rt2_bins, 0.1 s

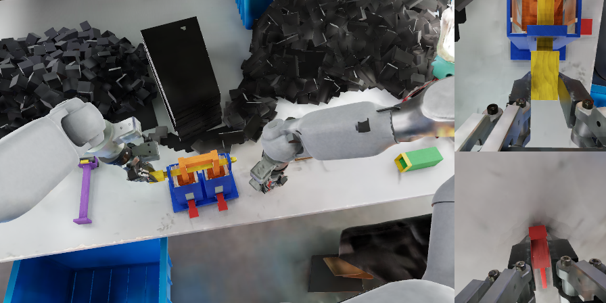R 456 -181 14, 2 -3 -100, 86 51 0, 16. L 523 150 167, -2 -32 -95, -100 6 0, 24. Camera 119 69 941, 47 -15 -87, -30 -95 0

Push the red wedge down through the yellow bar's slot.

0 128 128 128 128 128 128 247 128 126 128 128 128 128 224
